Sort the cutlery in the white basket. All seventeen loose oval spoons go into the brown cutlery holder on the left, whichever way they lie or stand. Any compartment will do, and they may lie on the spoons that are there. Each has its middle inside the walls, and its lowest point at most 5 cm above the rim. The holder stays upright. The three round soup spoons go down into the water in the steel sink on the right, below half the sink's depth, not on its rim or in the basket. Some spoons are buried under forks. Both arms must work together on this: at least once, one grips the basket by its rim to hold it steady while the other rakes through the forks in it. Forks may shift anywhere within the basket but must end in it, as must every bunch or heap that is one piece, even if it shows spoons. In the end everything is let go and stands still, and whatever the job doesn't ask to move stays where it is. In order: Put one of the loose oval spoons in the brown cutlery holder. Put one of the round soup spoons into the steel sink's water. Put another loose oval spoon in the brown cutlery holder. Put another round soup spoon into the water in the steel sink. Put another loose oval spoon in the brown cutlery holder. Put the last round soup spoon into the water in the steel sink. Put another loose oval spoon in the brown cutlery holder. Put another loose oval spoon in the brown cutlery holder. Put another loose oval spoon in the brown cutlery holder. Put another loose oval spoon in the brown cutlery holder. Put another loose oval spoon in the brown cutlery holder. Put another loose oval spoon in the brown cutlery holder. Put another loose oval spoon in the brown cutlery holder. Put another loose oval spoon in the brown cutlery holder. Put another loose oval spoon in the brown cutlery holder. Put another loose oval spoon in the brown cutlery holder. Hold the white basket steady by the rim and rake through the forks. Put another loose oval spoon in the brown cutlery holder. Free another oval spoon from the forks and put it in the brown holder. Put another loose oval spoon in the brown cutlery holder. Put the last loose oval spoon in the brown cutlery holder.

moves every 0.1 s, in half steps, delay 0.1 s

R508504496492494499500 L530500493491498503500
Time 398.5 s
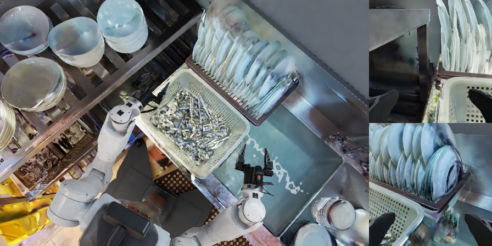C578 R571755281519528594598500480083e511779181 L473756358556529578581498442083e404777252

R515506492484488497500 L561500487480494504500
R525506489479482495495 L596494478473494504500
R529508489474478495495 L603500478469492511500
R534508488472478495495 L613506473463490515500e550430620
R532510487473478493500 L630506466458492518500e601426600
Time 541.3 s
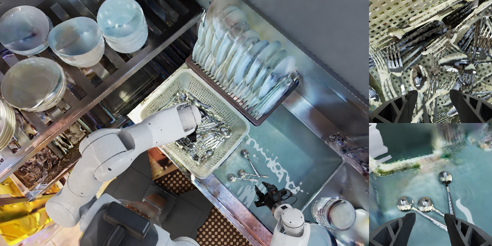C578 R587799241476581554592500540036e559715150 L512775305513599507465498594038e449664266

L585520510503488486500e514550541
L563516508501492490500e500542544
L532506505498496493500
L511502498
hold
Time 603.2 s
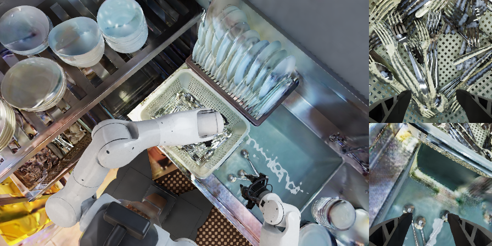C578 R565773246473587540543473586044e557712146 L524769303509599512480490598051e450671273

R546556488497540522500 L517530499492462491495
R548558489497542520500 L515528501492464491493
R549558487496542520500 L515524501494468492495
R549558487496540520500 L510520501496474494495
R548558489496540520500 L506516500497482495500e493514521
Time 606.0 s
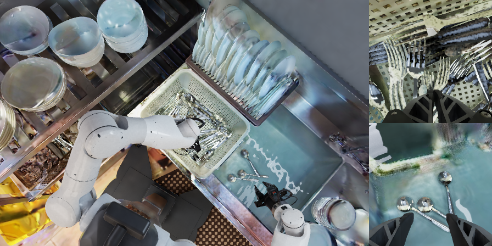C578 R587799241476581554591500541041e560712151 L508786295515598510447500585000e440671281

L484546497
L501554504
L510542508
L508530507
L508516507
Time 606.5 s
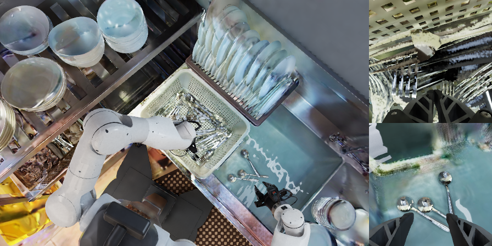C578 R587799241476581554591500541041e560712151 L507797296515598509447500585000e442675283

L506510506
L501504515
L495502521
L494500525
L495500528e487510514
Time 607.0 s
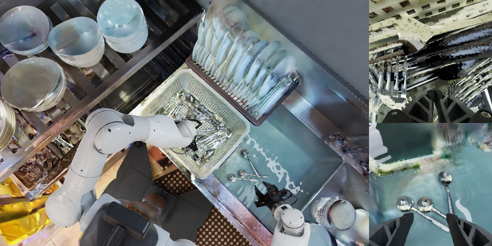C578 R587799241476581554591500541041e560712151 L507798299515598509448500585000e442678285

L493500527e487510514
L495500526
L495500526
L493500527
L496498520
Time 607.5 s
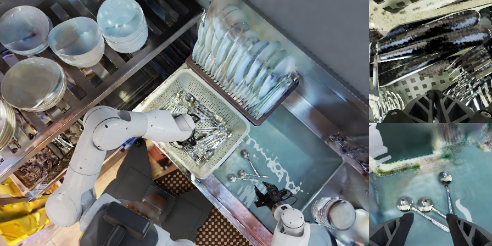C578 R587799241476581554591500541041e560712151 L506798304515598509448501585000e440679286

L497496509
L495474503
L492452499
L520452496500500500514
L545462492500500500510
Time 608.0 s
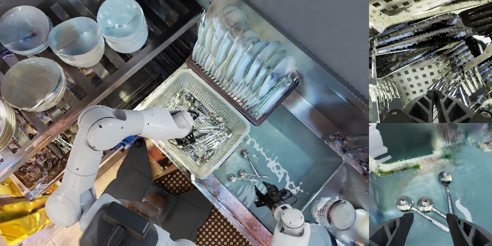C578 R587799241476581554591500541041e560712151 L505791306515599509447500585003e439676285

L571456490501500498520
L581448491500500500513
L580448495503500499518
L573454497503500497512
L553468494501500498512e522516492
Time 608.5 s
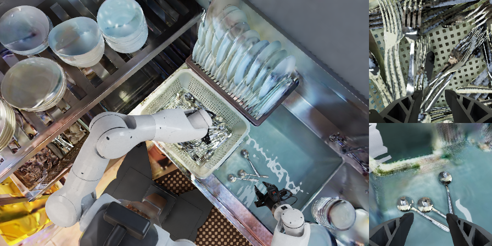C578 R587799241476581554591500541041e560712151 L523780303514599509447500585032e447676280

L544474496501500498507e516518497
L524488498
L511494499
hold
hold
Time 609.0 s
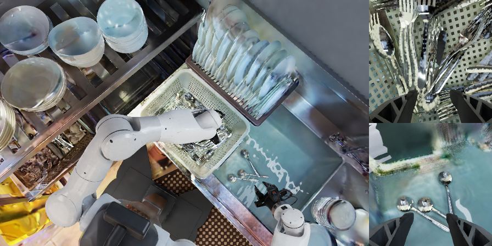C578 R587799241476581554591500541041e560712151 L528777303515598509447500585039e449678280

L487520496499506504478
L474542495496514507478
L465554492495518509487
L464552494496516507500
L477554494496512505500
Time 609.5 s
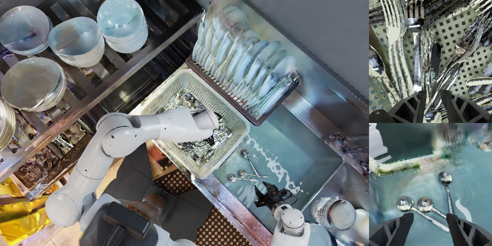C578 R587799241476581554591500541041e560712151 L523785302512599506458500591017e449682282

L486558497497506503500
L496544499
L501528503
L504516501
L502512501
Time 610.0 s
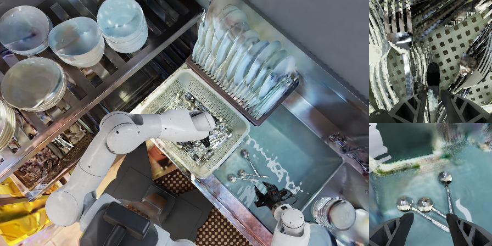C578 R587799241476581554591500541041e560712151 L521795302510599504460501592017e449687285

L502506501502500501483
L502504501502500501483
L502500501500500500490
L502500501500500500490
L502500501500500500490
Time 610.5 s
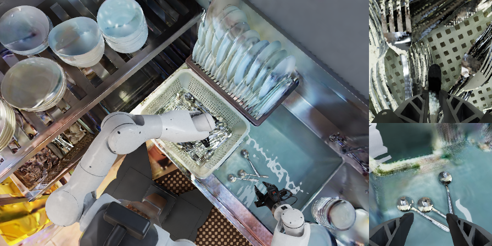C578 R587799241476581554591500541041e560712151 L521796302510599504460500592010e450688284

hold
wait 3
L502484501
L503466499
L511462487
L517470474
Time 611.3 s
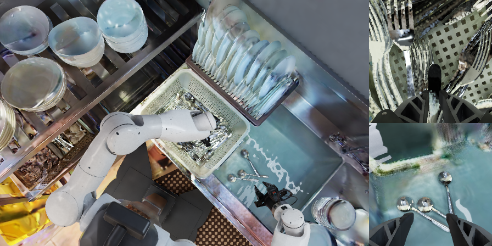C578 R587799241476581554591500541041e560712151 L522792302510599504460500591010e450686283

L520480465
L522482465
L523484463
L524484466
L515476482
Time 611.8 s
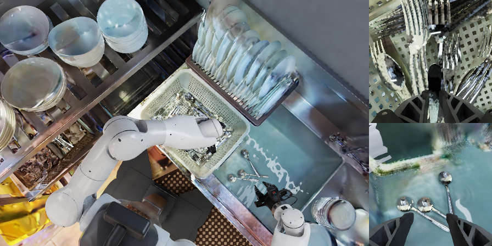C578 R587799241476581554591500541041e560712151 L528787292510599504460500592010e452682279

L506470496
L501446503
L499426502e477466501
L471420522502508501490e453462516
L443428538501516504490
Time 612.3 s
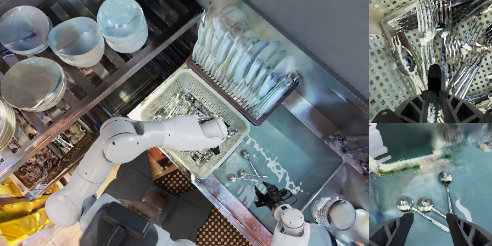C578 R587799241476581554591500541041e560712151 L527773293510599505462499593010e449676278

L420446555500518506490
L413462557500520506490
L400470565503522509490
L404468567501522509490
L413472559499518508490e449478508
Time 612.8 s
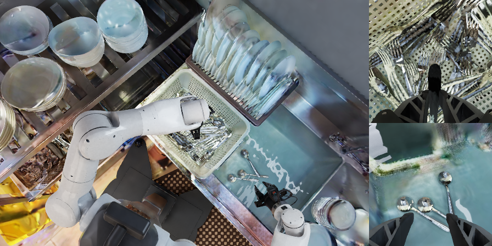C578 R587799241476581554591500541041e560712151 L507763308505600504480497598010e437666279

L418474555500518506490
L437480542501514504490
L454484531501510503490e488480485
L477492511e504482480
L490496505
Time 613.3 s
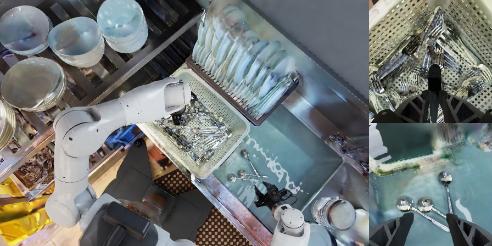C578 R587799241476581554591500541041e560712151 L491757320501600505493495600010e428662280

hold
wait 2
L475496487499512504490
L453492476498524506490
L432488469497534508490
L420488462497540509490e467454455
